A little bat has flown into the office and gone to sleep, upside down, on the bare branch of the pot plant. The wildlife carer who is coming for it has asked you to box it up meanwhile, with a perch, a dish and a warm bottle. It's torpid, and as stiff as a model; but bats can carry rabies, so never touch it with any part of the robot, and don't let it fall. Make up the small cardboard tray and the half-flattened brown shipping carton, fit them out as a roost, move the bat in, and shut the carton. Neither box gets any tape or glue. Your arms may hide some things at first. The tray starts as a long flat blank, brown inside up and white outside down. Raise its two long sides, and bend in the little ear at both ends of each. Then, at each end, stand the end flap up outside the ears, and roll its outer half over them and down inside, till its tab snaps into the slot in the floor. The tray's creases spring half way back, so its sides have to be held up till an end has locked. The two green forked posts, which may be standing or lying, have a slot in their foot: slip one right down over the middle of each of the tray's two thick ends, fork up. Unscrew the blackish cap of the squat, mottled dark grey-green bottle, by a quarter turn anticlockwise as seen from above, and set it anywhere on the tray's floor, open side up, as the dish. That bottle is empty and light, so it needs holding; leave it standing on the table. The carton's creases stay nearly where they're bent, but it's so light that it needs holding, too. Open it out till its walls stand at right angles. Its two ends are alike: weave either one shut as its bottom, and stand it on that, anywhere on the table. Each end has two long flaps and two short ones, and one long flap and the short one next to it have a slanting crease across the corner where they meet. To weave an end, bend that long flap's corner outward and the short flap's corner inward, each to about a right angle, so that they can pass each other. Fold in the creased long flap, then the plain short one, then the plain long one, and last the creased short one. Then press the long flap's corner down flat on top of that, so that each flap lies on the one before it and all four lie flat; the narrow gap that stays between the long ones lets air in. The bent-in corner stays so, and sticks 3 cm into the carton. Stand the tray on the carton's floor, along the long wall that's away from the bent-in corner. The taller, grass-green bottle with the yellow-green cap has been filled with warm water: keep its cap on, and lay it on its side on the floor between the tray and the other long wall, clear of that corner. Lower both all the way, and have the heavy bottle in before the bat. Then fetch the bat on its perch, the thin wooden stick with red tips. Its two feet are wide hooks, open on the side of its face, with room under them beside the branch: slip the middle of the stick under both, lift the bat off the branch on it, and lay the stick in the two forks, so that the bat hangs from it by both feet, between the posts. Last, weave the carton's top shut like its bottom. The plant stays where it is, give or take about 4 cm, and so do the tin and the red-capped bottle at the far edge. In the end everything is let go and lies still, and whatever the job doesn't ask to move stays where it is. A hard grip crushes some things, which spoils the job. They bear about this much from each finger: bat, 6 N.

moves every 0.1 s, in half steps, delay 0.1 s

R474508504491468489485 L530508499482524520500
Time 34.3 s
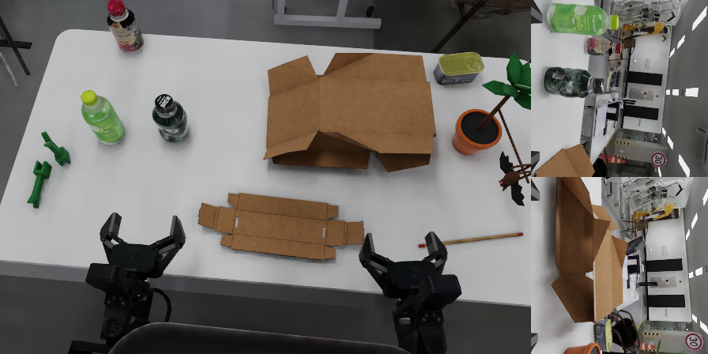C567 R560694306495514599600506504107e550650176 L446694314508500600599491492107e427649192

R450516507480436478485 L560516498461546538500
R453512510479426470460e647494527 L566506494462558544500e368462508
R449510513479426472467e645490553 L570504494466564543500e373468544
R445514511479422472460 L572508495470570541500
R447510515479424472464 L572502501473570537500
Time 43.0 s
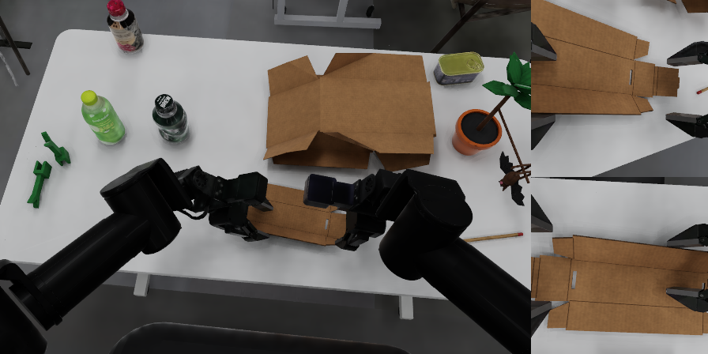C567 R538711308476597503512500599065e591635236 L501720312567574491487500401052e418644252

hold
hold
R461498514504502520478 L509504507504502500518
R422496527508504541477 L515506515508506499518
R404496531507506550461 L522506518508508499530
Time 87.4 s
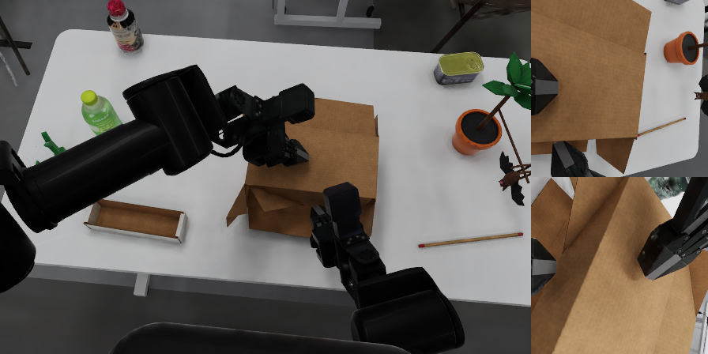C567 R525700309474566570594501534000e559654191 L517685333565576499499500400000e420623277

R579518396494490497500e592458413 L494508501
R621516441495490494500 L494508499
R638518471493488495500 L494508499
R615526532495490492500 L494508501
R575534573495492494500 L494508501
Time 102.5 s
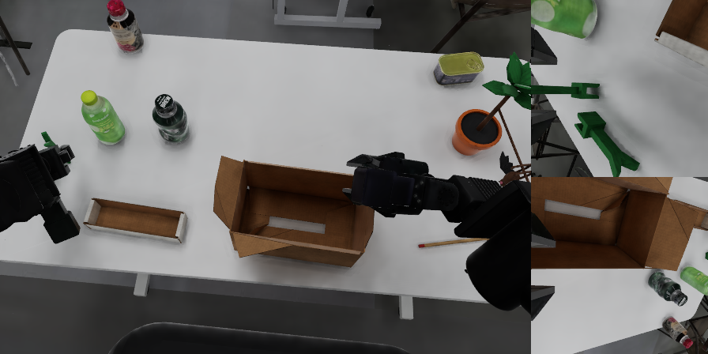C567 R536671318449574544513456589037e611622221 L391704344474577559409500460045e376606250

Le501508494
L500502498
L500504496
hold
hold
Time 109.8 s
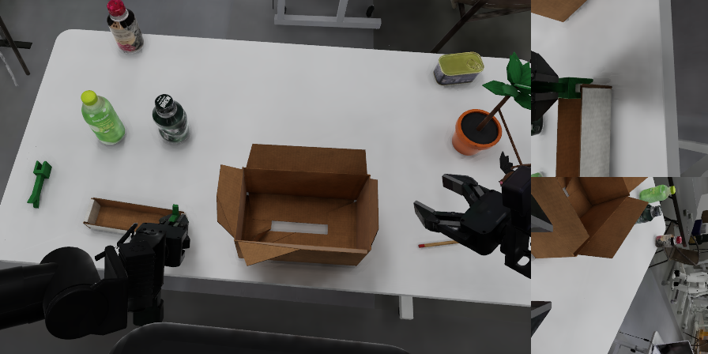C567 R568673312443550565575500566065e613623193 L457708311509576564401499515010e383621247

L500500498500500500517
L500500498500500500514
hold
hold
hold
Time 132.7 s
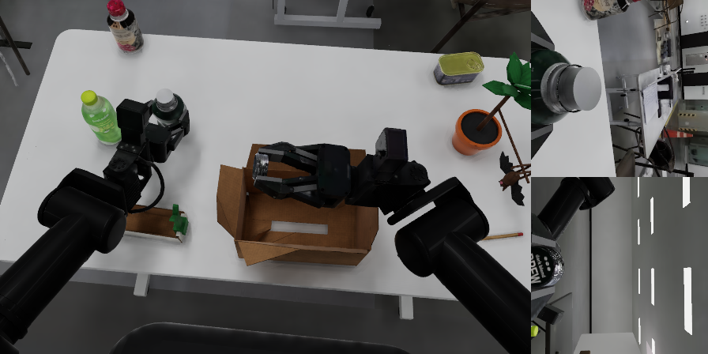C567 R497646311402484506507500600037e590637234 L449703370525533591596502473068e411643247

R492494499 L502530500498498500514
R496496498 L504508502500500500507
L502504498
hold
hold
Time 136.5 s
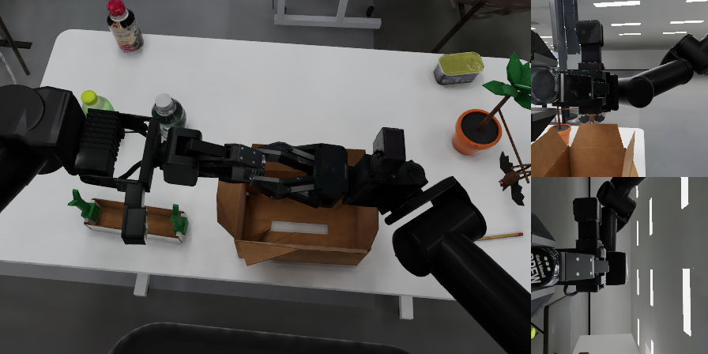C567 R496645311402483506506500600037e589637235 L498646311598517494483598503040e394625259

L500498502500500500486
L500500500500500500486
L500502500500500502490
L500502500500500502491
L500502500500500500491
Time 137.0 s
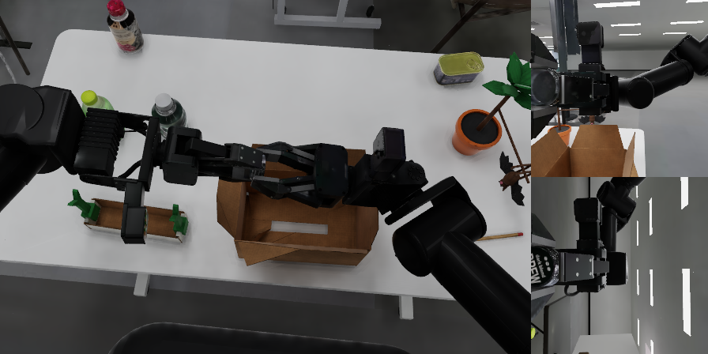C567 R496645311402483506506500600037e589637235 L498645311598517494483598503036e394625259

hold
hold
R500500500500500500521
R500500500500500500521
R500500500500500500515
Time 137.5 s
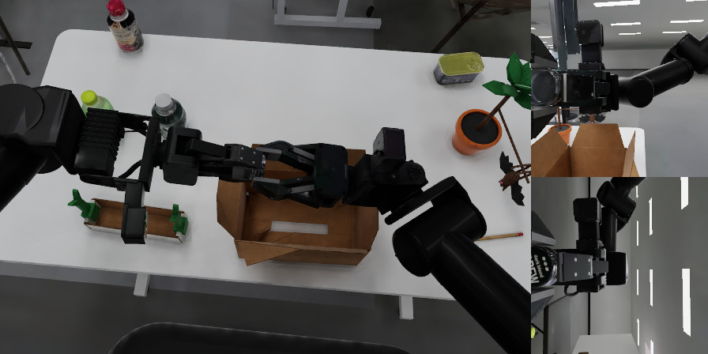C567 R496645311402483506506500600046e589637235 L498646311598518494482598503036e394625259

hold
hold
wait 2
R542510498498504496500
R586520496497508494500
R627544502490526479500e578472433 L456506502501500512490
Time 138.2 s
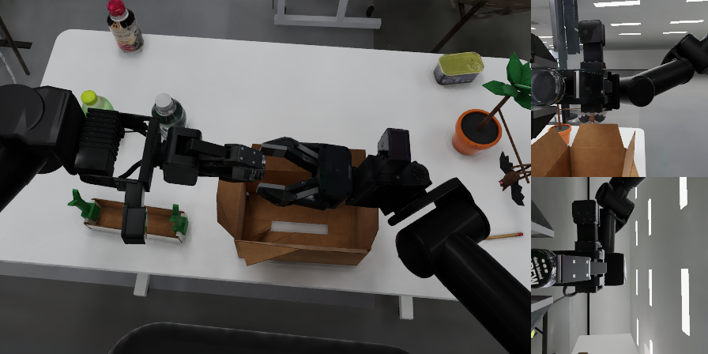C567 R500645310402483507507500600055e592635232 L498646311598518494483598503036e393624259

R635556504483540465500 L410512506502500524490
R640558497482542461496 L382546511506500548490
R638558493482540459500 L377574513510502565490
R636558496480540460489 L376582509509504572490
R636554496480542462490 L379580511508504570490
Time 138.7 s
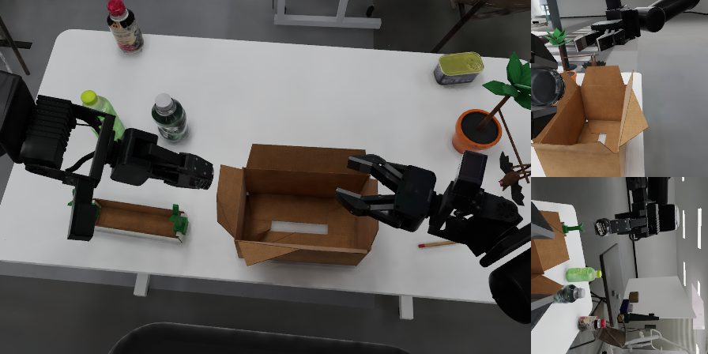C567 R532658312410515541542507591051e612623215 L474658311584553493447585506036e385614258

R636554494482542461485 L379580511508504570490
R636556494482540461490e536432455 L379580511508502570490
R616546493483532467486e523448466 L380578509508504570490
R594536493486528475490 L382580509508504570490
R552518495493516487494 L394586508506504568490
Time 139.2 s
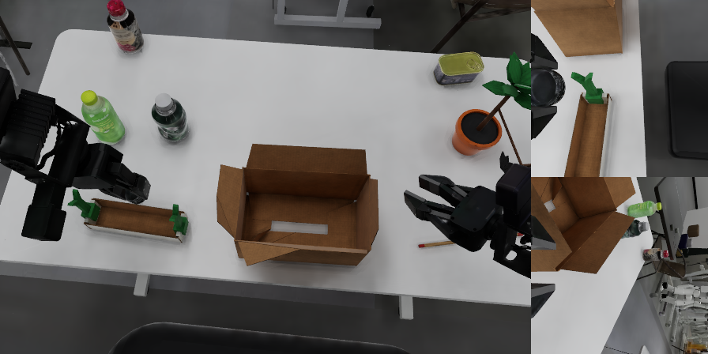C567 R563671313438546563572502569031e622607204 L442681314534594497407534513036e382608260

R520506494497502494500 L402594505506504566490
R508500497 L450594503503502536490
R510502499 L490590497501500508490
R510502501 L500554496
R510500501 L499518494
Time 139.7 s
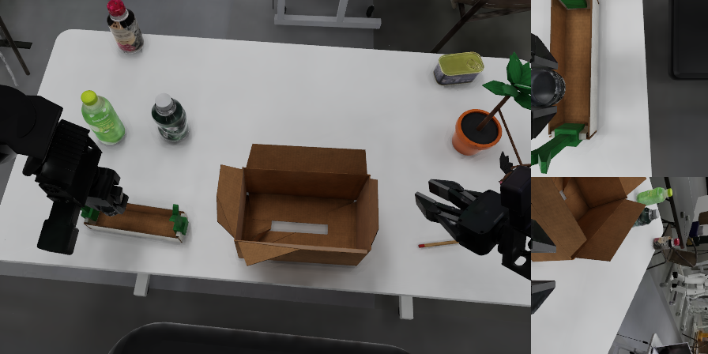C567 R567672312441549564574501567027e623605203 L426703315500600500401500515036e387613262

R510500499
R506500499
hold
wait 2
L500518502
L502538504
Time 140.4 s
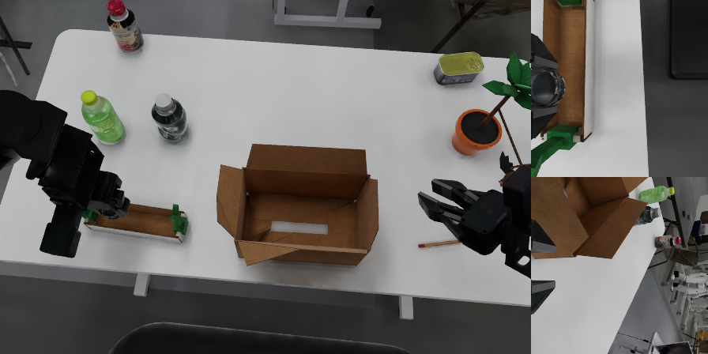C567 R568672312442550564574500567027e623604203 L426705315499600500401499515036e388614262

L504550500
L504552496
L501550494
L502550496
L502542496
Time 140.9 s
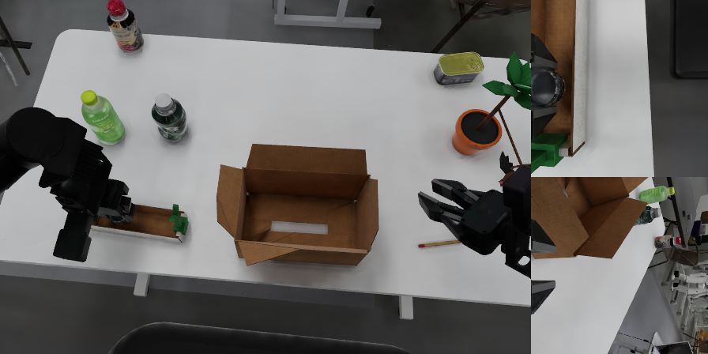C567 R568672312442550564574500567027e623604203 L426717316500600501401500515036e392618263

L504532496
L502516496498500500514
L502506496498500500512
L500502498500500500508
hold
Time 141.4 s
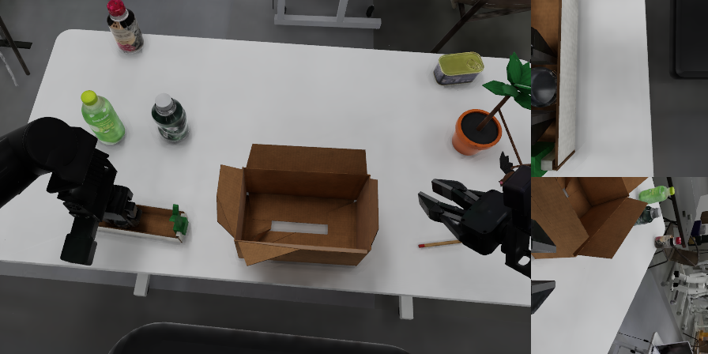C567 R568672312442550564574500567027e623604203 L426722315500600500401500515046e394620263

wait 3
L500454500
L500410500
L495382511504494500500
L495376514506486501500
L494412519518454504500
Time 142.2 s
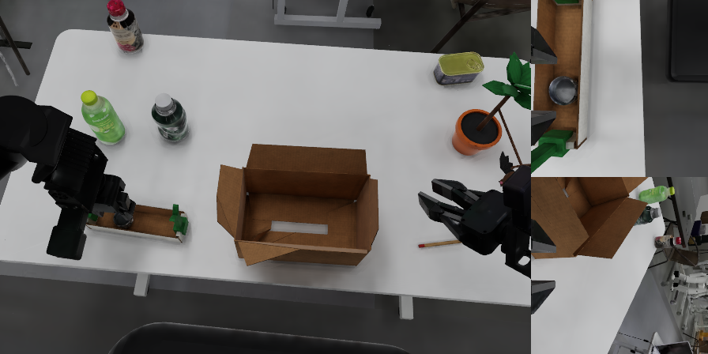C567 R568672312442550564574500567027e623604203 L427704314499600500401500511046e387615260

L494450523529426505500
L488476503526420502500
L490480505526422498500
L491482511528422493509
L495486514531422489509e498532456
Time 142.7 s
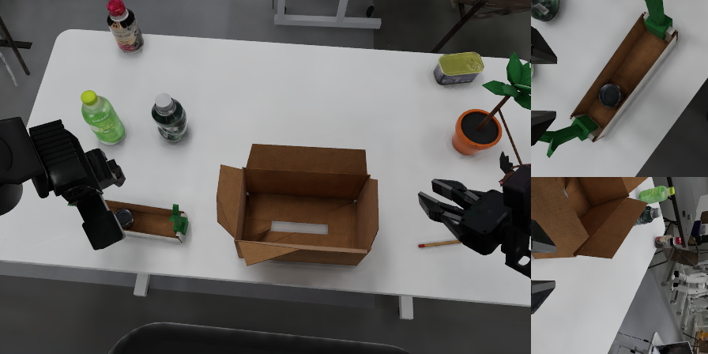C567 R568672312442550564574500567027e623604203 L425691322491597523416505446048e377611248

L495490516533424485512e510550459
L503496514532424479508
L502498520534426475511
L504500524537428470507
L503504528539430468510
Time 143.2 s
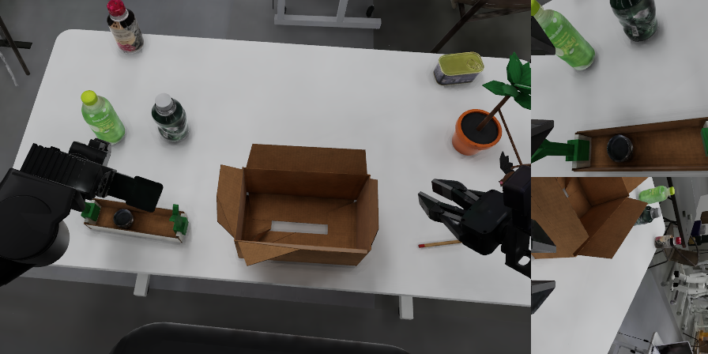C567 R568672312442550564574500567027e623604203 L422687330482587545473540412064e383624240

L503510528539430464507
L501512528541432460511
L501514528542436458507
L498522524544438454510
L496526522544438452507e649572438
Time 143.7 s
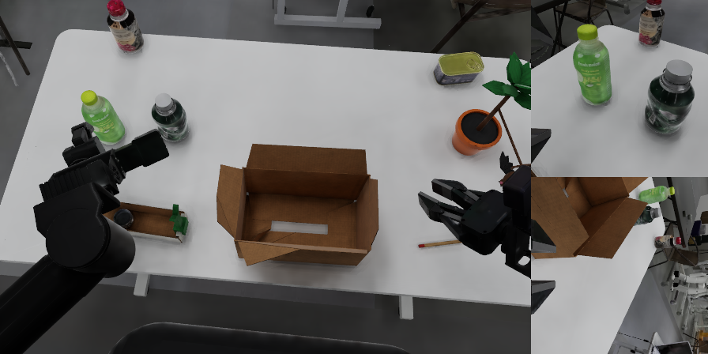C567 R568672312442550564574500567027e623604203 L421687339475571566540569440079e405645232

L495532516543442446511
L495534516545444444507
L489534513545446442510
L492534517547452439507e540504476
L484528520549456441508
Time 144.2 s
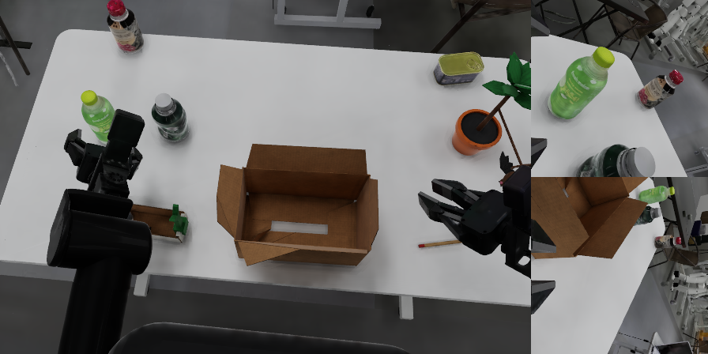C567 R568672312442550564574500567027e623604203 L422692347470552580587549500093e437655220

L480528520551460439505
L483544512540470450500e490500501
L486554505529478463500
L494536503514490483500
L498514502502496496500e497500506
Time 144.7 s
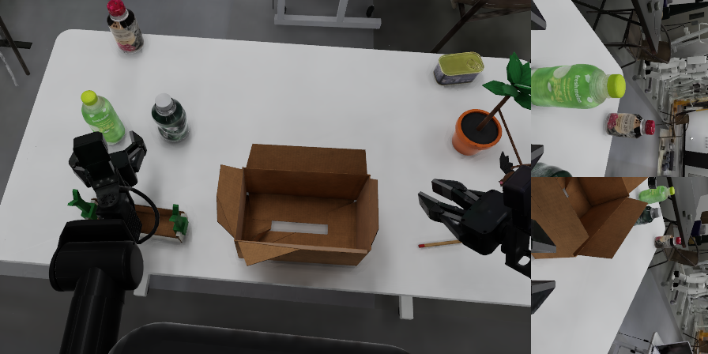C567 R568672312442550564574500567027e623604203 L419700351466534588593501536099e437655219

L498498504
hold
hold
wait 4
L488510523
L478520548
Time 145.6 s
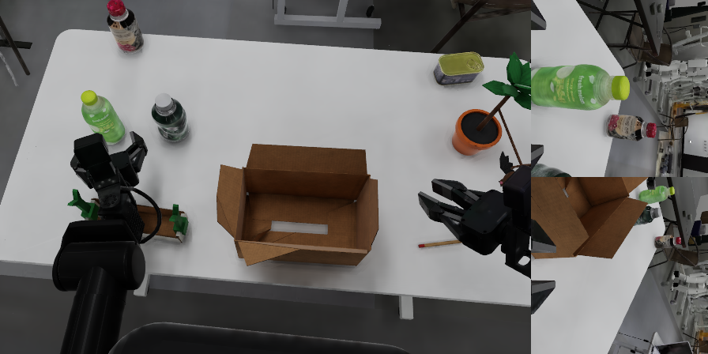C567 R568672312442550564574500567027e623604203 L419701352466534587593500537099e436655222

L472518563502500500494e467490575
L472516567502500500494e461484582
L472516567500502502490
L474516569500500502493
L486506543502500500460
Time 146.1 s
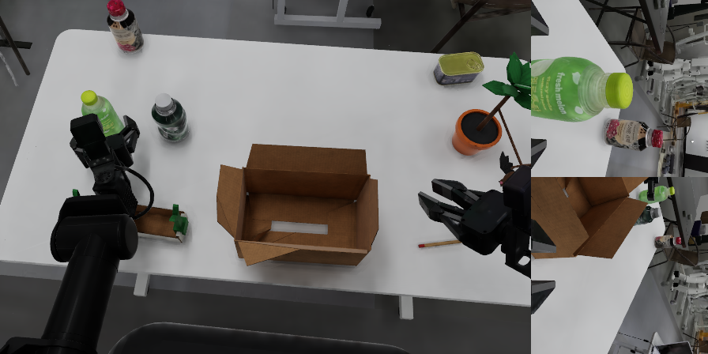C567 R568672312442550564574500567027e623604203 L412708366466535587593500536091e431652238

L498494520502500500460e490492523
L500496504500500500467e488498503
L500500500500502502486
L500500500500500500487
L500500500500500500487
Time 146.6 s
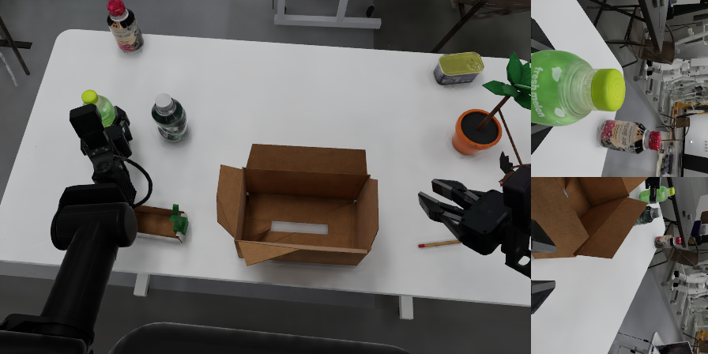C567 R568672312442550564574500567027e623604203 L411708370466534588593500536059e429650243

hold
L502458498500504500490
L506416495498508500490
L525384484498526500490
L543382470492544497490e394486435
L552388459488550499490e383472452
L558388458488552503490
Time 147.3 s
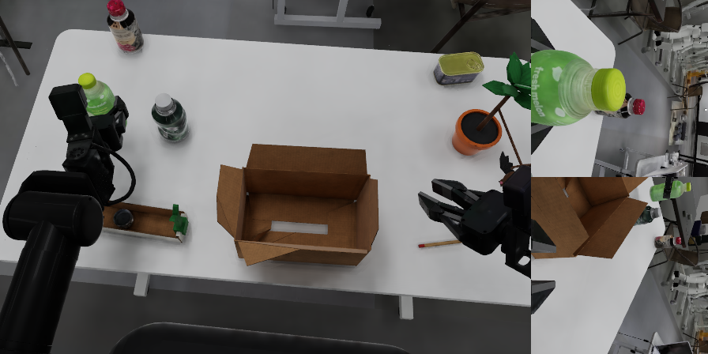C567 R568672312442550564574500567027e623604203 L419688365487543590599498515059e416650232

L566390458486552503490
L560390458486550505490
L570398457489550507490
L580408456489550507490
L594432453487550507490
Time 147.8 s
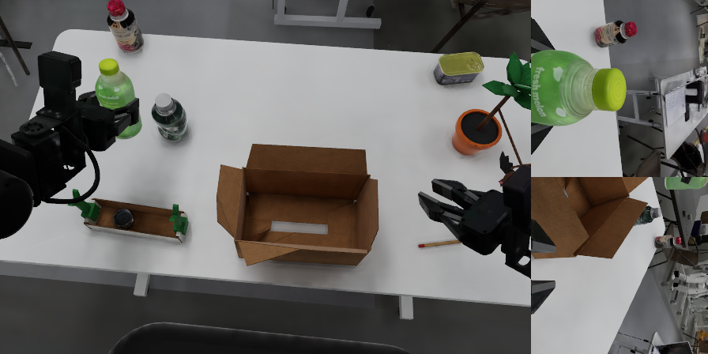C567 R568672312442550564574500567027e623604203 L438666352527557577595499468059e396639234

L602448452489550509490
L610470448489550511490
L612482448489550513490
L614490447489552515490
L616488447489552515490
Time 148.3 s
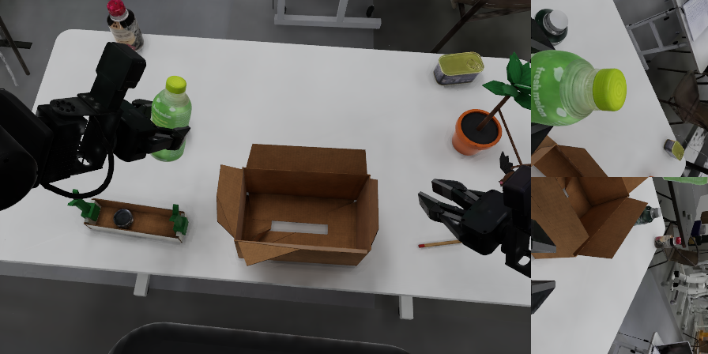C567 R568672312442550564574500567027e623604203 L465660336550571549571498430059e392630248

L614488449492552517490
L614488451493552517490e539446599
L614490449496552520490e551440600
L612490450498552522490
L616488449500552520490
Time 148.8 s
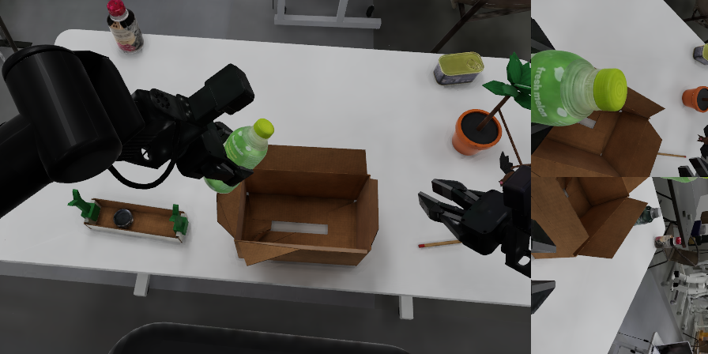C567 R568672312442550564574500567027e623604203 L493662320553583516532498405059e402619270

L616490449500552520490
L600492457502544520490
L585490466503536516490e584432557
L547492484503520508490e545452532
L514490503504506504490
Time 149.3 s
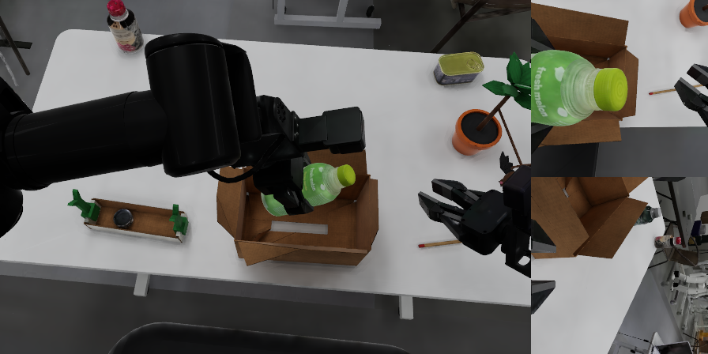C567 R568672312442550564574500567027e623604203 L517662308541591496495498400059e422607287

L499494508
L502498504
hold
L502498502
hold
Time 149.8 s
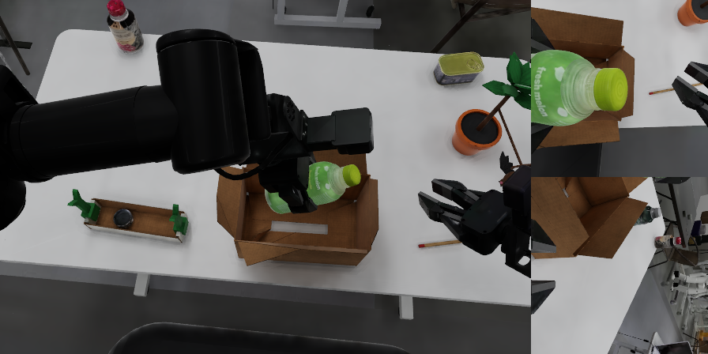C567 R568672312442550564574500567027e623604203 L518661308540592497494499400059e424604288

hold
L498534498494500505490
L496570496489502511490
L491592493484502518490
L491592491484500518490
L493588495485500513490
L493590493485500511490
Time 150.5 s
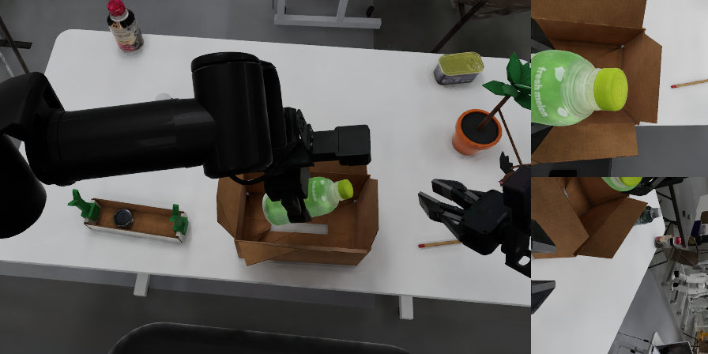C567 R568672312442550564574500567027e623604203 L517678308531594487494488401059e430607288

L493594493487500509490
L497594492488500505490
L497594490486500503490
L495594488486500501490
L495570490492500501490
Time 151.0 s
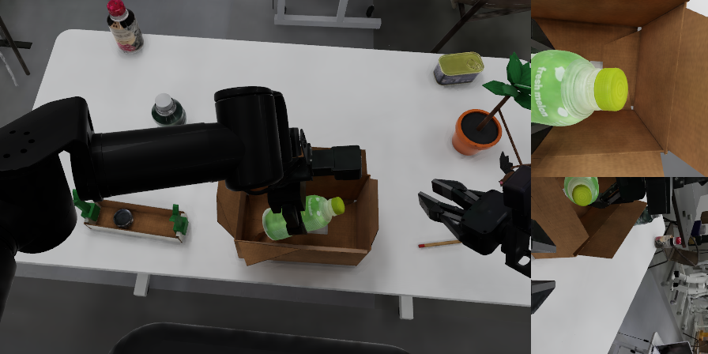C567 R568672312442550564574500567027e623604203 L517700308527594477494478403059e437613286

L495548490
L499530494
L497524492
L497514494
L497506494
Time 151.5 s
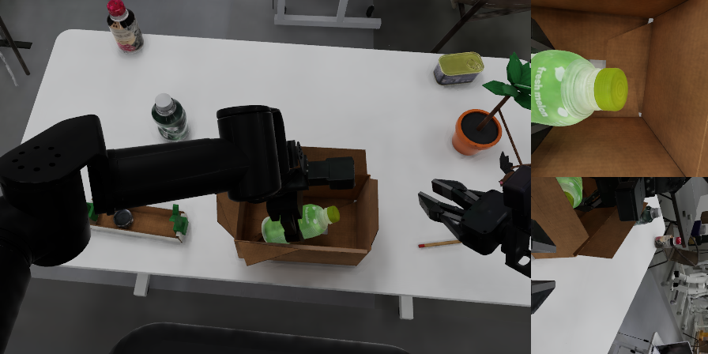C567 R568672312442550564574500567027e623604203 L516710307527593475494476403059e440617284

L500502496
L500502496
L500502496
L498502496
L498502496
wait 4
L508506497500500500508
L518512494
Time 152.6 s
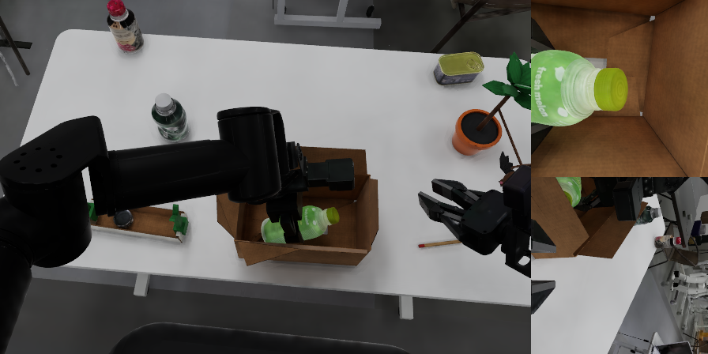C567 R568672312442550564574500567027e623604203 L516710307527593475494475403059e441618284

L523516492
L523518492
L519522492
L517526492
L513526493
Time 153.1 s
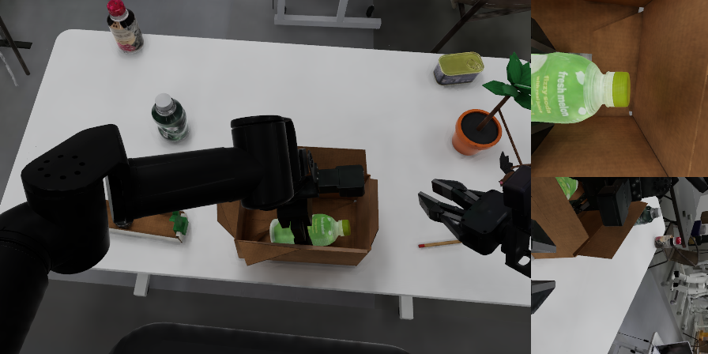C567 R568672312442550564574500567027e623604203 L521714305527593474494475403060e446620282

L512526495
L506516497
L502508500
L500506500
L498506500
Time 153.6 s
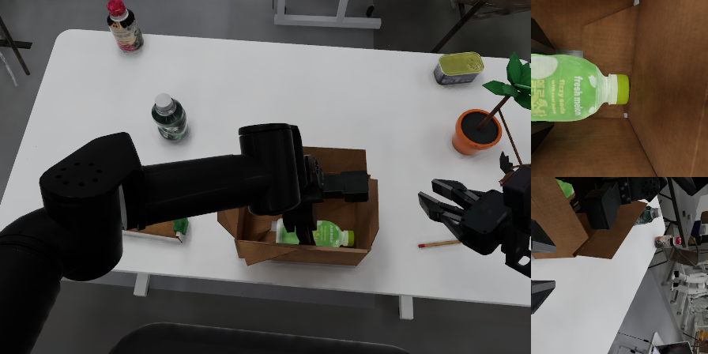C567 R568672312442550564574500567027e623604203 L523717304527593474494475403060e449621281

L498506500
L498506500
L498506500
L498506500
L498504500
L498504500
L498504500
L498504500
L498504500
L500500496492500503490
L499494492484500503490
L499496488482500502490
L501498490484498499490
L501502492486498501490
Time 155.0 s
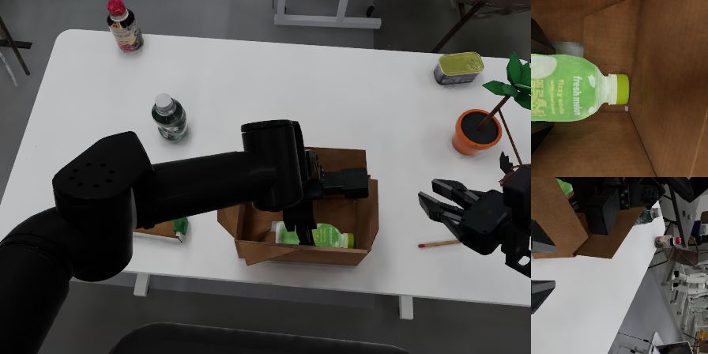C567 R568672312442550564574500567027e623604203 L523717302526590465494465406059e453621281

L503506492486500501490
L502506496490502501514
L502508498496500500509
L491468509500500500505
L480426524
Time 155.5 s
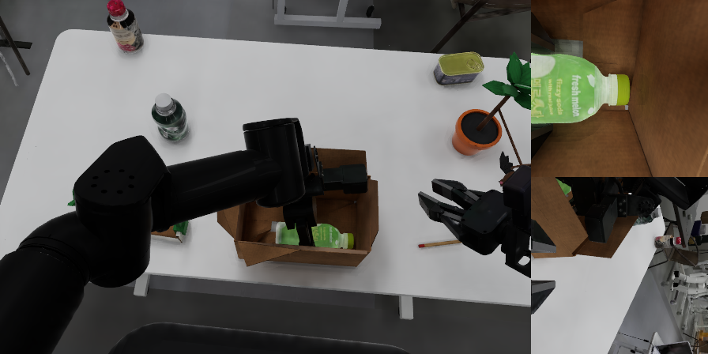C567 R568672312442550564574500567027e623604203 L523717301525587458495458409067e457620280

L485396530
L492388523
L495374516
L490362517
L451380517509500493492
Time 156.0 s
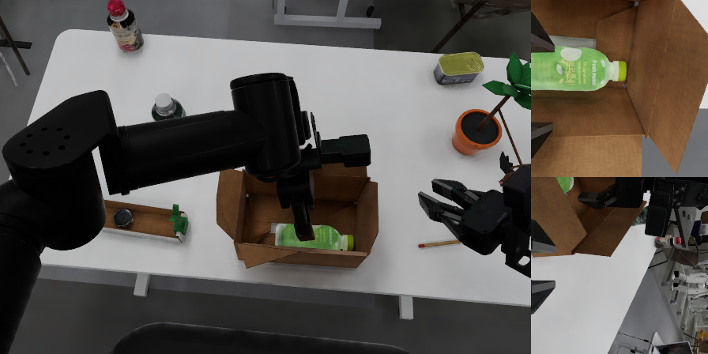C567 R568672312442550564574500567027e623604203 L519692304525587457495457410067e443610287

L415404512517502490492
L376442507519500490486
L366464504521500488490e338488459
L359480501519500490485e342490440
L359486495517500490490
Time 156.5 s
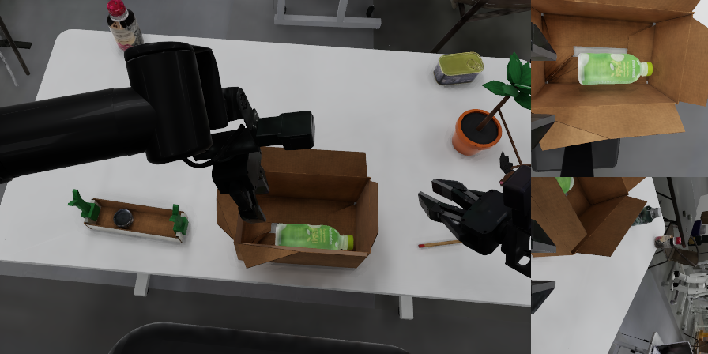C567 R568672312442550564574500567027e623604203 L495675306532590471490473404051e411602284

L359500495517500490486
L357516495517500492490
L357534491515500493486
L361542491515500493490
L360548489515498493494
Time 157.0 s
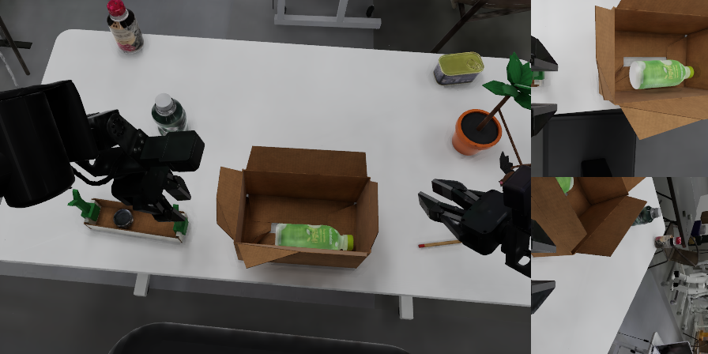C567 R568672312442550564574500567027e623604203 L462677305540590485485491402030e381596263

L361550491515498493500
L405582495512496497500
L454612500506496499500
L508604495
L530584499
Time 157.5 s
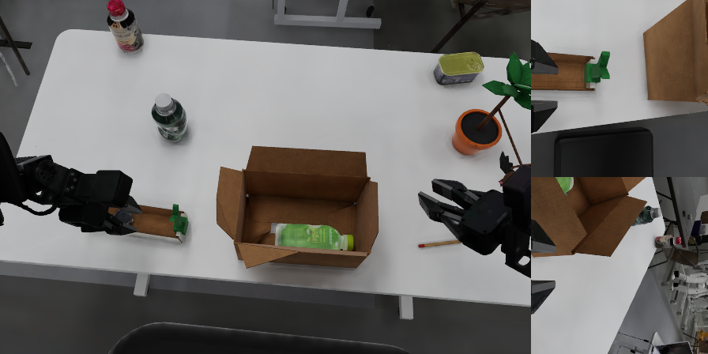C567 R568672312442550564574500567027e623604203 L440696305545589496485504401027e373595250

L528542501e519538512
L510514499e506520497
hold
hold
hold
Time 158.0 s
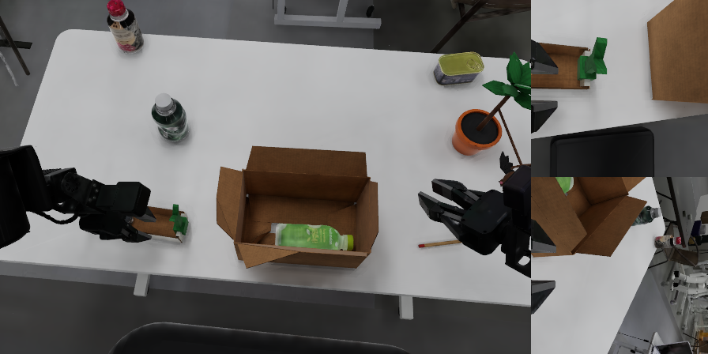C567 R568672312442550564574500567027e623604203 L444704305545589495485503401027e376602253

L498498504
hold
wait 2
L498526500
L498552500
L499566494500500500493
